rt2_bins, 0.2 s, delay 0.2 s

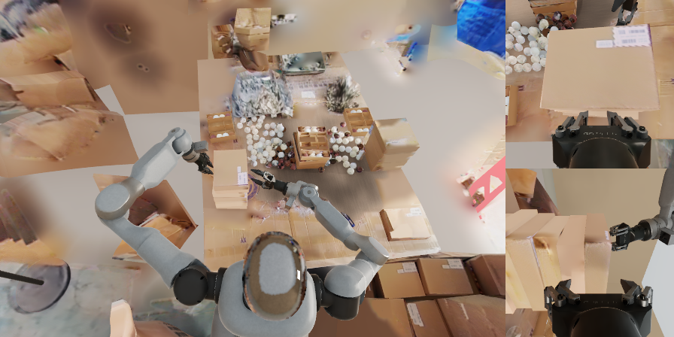R 543 84 251, 35 94 -1, 0 1 100, 88. L 552 277 260, 13 -32 -94, -99 -15 -9, 35. Camera -108 40 1422, 51 3 -86, 7 -100 0

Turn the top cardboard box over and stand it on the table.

0 128 128 128 128 128 128 36 129 121 128 128 128 128 169
